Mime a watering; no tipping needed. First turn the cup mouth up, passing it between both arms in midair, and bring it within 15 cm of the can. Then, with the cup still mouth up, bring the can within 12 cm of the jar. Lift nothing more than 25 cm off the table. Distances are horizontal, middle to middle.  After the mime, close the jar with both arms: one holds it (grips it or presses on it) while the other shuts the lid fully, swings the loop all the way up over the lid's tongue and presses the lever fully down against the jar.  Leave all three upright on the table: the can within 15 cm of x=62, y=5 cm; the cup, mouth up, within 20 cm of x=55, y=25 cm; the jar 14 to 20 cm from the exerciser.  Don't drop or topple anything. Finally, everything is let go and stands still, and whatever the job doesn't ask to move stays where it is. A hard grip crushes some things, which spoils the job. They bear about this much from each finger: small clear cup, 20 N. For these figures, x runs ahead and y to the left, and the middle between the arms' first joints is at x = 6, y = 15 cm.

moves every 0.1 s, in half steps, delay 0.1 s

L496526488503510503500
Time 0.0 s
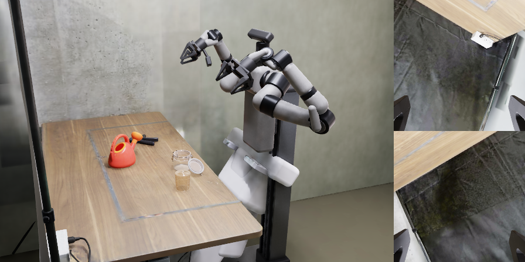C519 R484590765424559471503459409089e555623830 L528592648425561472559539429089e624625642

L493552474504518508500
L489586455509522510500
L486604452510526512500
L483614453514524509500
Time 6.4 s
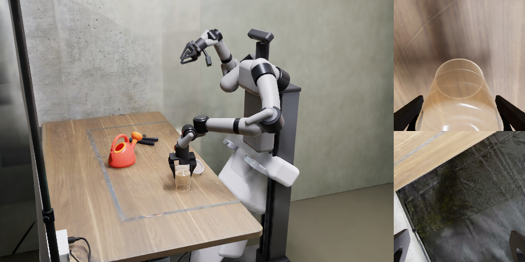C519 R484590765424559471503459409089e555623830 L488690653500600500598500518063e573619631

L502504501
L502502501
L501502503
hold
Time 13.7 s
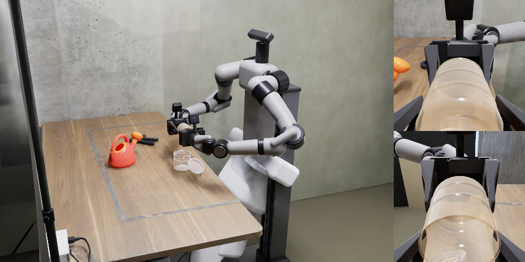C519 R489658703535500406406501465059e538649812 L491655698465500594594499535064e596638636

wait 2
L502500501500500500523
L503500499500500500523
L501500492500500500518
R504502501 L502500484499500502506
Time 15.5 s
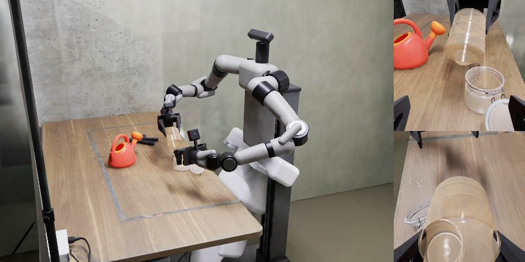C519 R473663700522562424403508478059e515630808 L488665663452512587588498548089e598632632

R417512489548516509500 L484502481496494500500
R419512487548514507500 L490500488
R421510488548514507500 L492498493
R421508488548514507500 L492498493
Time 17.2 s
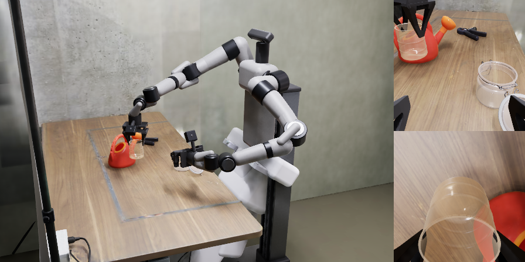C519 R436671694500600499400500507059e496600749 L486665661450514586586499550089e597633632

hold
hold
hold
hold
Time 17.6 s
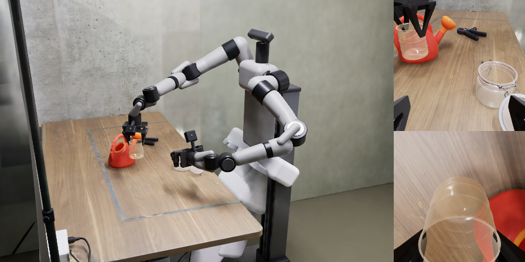C519 R436671695500600499400500508059e496601750 L486665661450514586586499550089e597633632

R503516497
R505532493
R507552494
R508562490
R502566501
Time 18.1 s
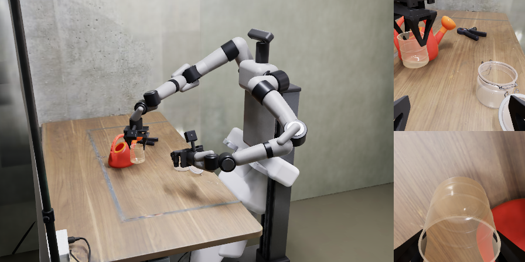C519 R437679692500600499400500507059e497604748 L486665661450514586586499550089e596633632

R500566504
R499554504
R499544502
R499530504
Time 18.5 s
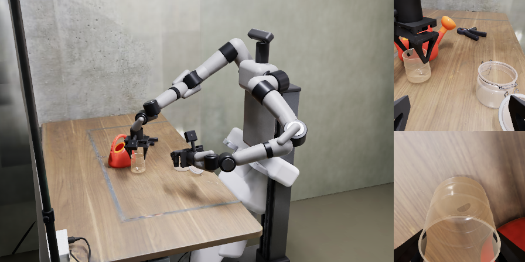C519 R437689692500600499400500507059e498609745 L486665661450514586586499550089e596633632

R499520504
R501518509503502499514
R503518510503502499514
R501514509503502499510
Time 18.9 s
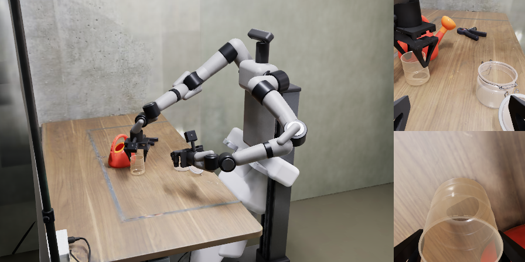C519 R437690692500600498400500507067e499610744 L486665661450514586586499550089e596633632

R497506508
R495504507
R496504505
R496502505
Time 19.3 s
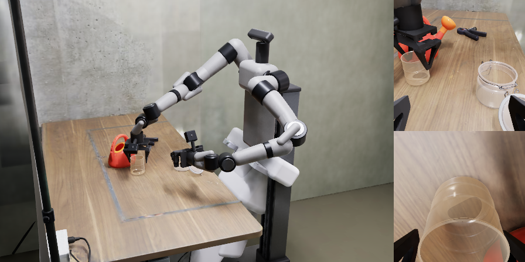C519 R437691693500600499400500507072e499610744 L486665661450514586586499550089e596633632

hold
hold
hold
R500480500
R500460500
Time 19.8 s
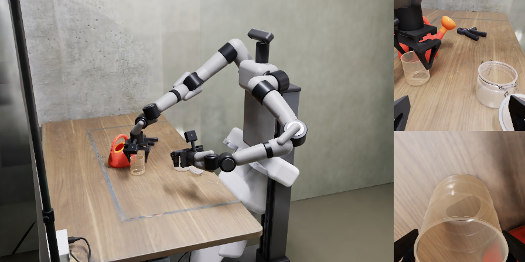C519 R437691693500600500400500508072e499610744 L486665661450514586586499550089e596633632

R497430501500502500507
R493410502497504501507
R479402518492514504505
R465404536487524506500
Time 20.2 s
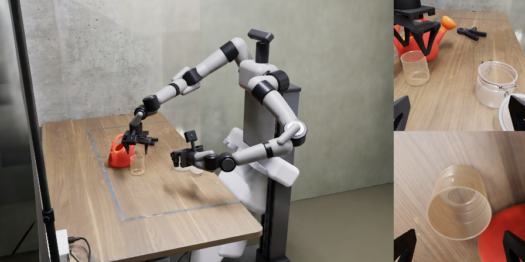C519 R436677694499600498401499511078e497604749 L486665661450514586586499550089e596633632

R455414554485530507500
R451420559485532507500
R452440555485532507500
R453458551484532509500
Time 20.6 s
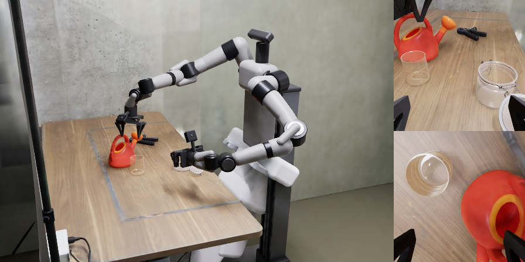C519 R425661704493599488406497533079e494601759 L486665661450514586586499550089e596633632

R457478548482532508500
R462498550483532505500
R462504552483534505500
R461502547483534506500
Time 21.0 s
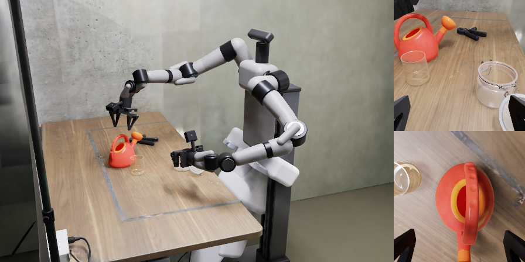C519 R416657713483596480415496552079e493603764 L486665661450514586586499550089e596633632

R462514546485528505495
R464530544486524503495
R478532530490516503495
R487528517496508500495
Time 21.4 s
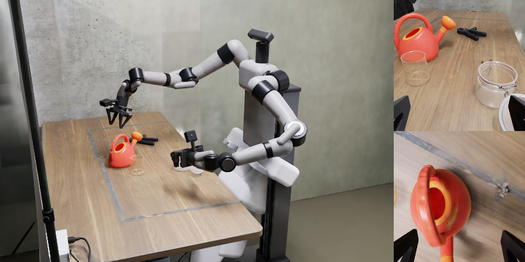C519 R407660724474593474429500570074e493611767 L486665661450514586586499550089e596633632

R498516499498502499495
R500502496499500502495
R500498500500500500495
R502498501500500500495
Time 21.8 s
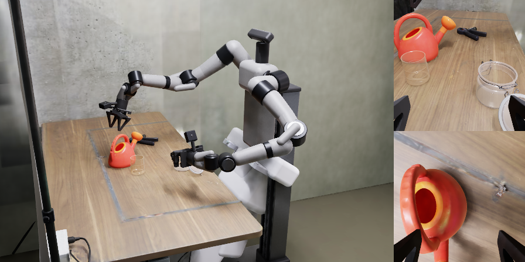C519 R407663724474593473429500571066e494613767 L486665661450514586586499550089e596633632

R501496498500500500495
R501496498500500500495
R501496498500498500495
R501498498500498500495
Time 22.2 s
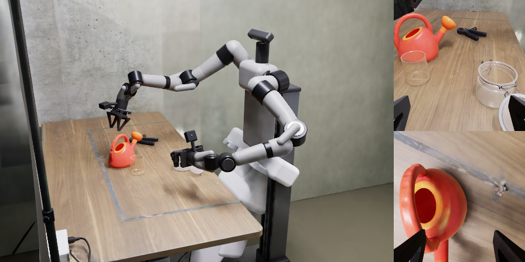C519 R407663724474593474429500571059e494613767 L486665661450514586586499550089e596633632

hold
hold
hold
hold
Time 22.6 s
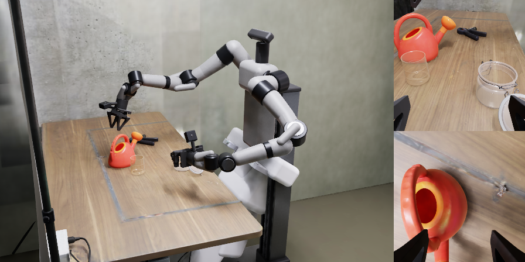C519 R407662724474593473429500570055e494613768 L486665661450514586586499550089e596633632

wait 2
R518500481500486500500
R534500461500472500500
R535504451497468501500
R527514461497474501500
R513528477498486499491
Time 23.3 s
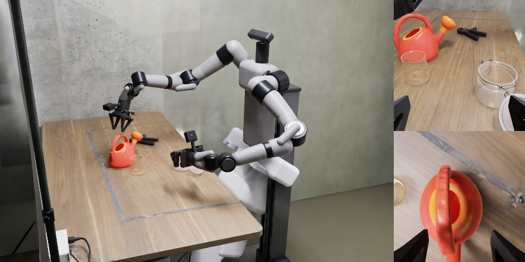C519 R413663716479593469417499556055e494614769 L486665661450514586586499550089e596633632

R502534482498494499491
R497536486500498500485
R495540490501500498490
R494528498501502498482
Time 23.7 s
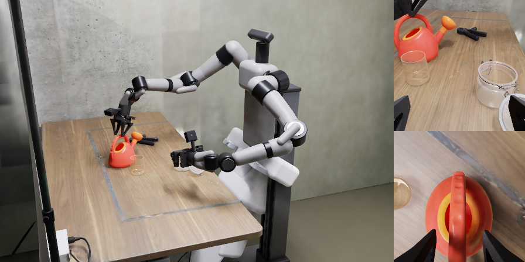C519 R413668713480593468415500552038e494615768 L486665661450514586586499550089e596633632

R496512499500502500482
R498502499499502502482
R497504501499500502488
R499506504500500500491
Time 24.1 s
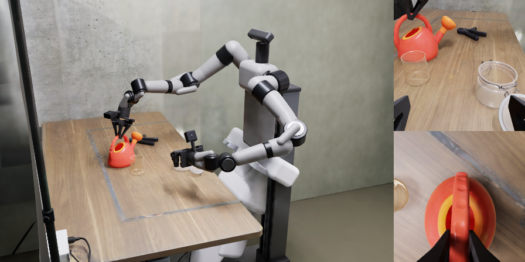C519 R413670713480593468415500553016e495616767 L486665661450514586586499550089e596633632

R500506500500500500493
R500504500500500500493
hold
hold
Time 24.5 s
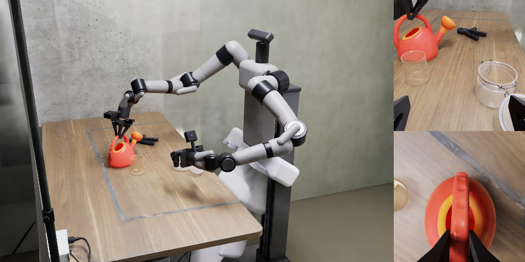C519 R412670712480593468415500553016e494615767 L486665661450514586586499550089e596633632

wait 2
R500482500
R500462500
R500432500
R499404497
R506392485499494504490
R519396477499490504490
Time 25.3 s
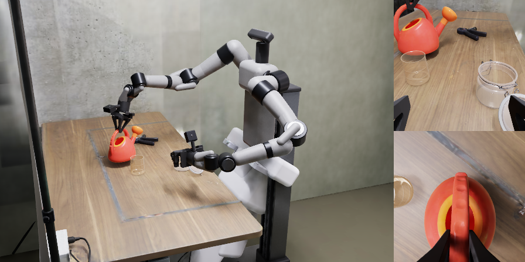C519 R413658713481593469415500553016e494610769 L486665661450514586586499550089e596633632

R549424467497480501490
R565448462498472499490
R577472458500468500490
R578484461500470500490
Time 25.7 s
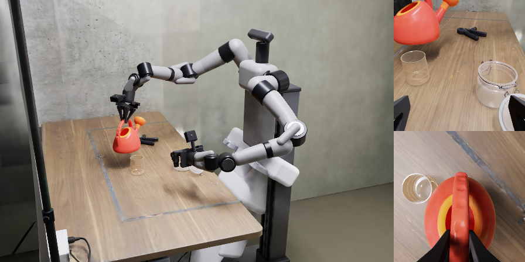C519 R425649706486593465407500537016e494606774 L486665661450514586586499550089e596633632

R579486459498470499490
R581492460499470497490
R581494460501468498490
R580492457501468498490
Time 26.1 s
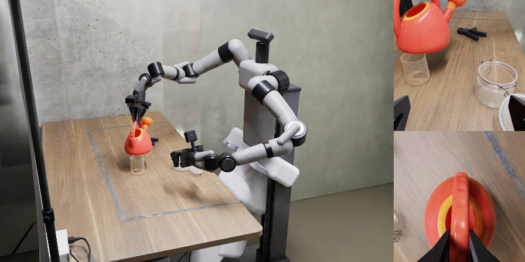C519 R440648698494593463401500517016e494606778 L486665661450514586586499550089e596633632

R578490456500468500490
R575486457497468501490
R575484457497468501490
R577488460500470500490e500478496
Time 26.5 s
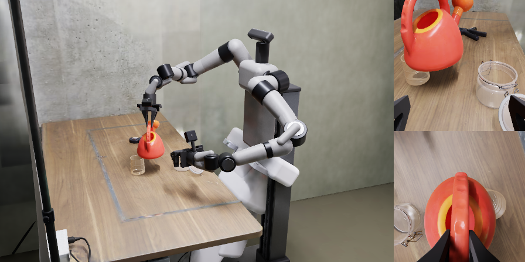C519 R455649689502593462400500496016e495605779 L486665661450514586586499550089e596633632

R577490458500468500490e499476491
R572486456499468502490
R554484464499476502490
R545484472497482501490
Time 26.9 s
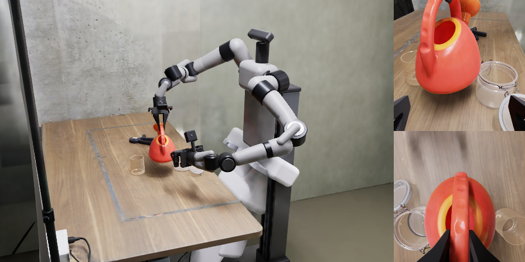C519 R467650684508593464402501479016e495604778 L486665661450514586586499550089e596633632

R527486484499490502490
R514490492
R506490496
R503490497
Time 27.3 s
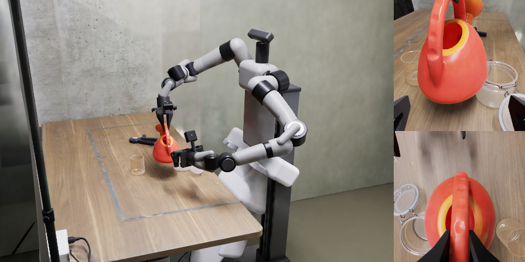C519 R471649681510593464403500474016e495603777 L486665661450514586586499550089e596633632

R503490497
R503490497
R505492498
R503496499
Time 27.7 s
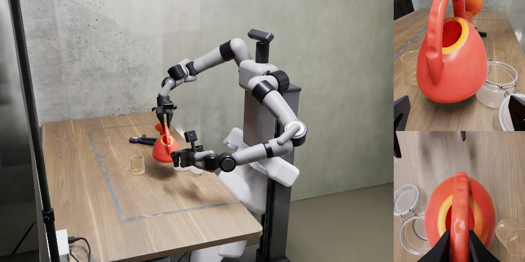C519 R471648681510593464404500474016e495603776 L486665661450514586586499550089e596633632

R503498499
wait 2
R479498509500504500490
R459498519500508500490
R428500533500514500490
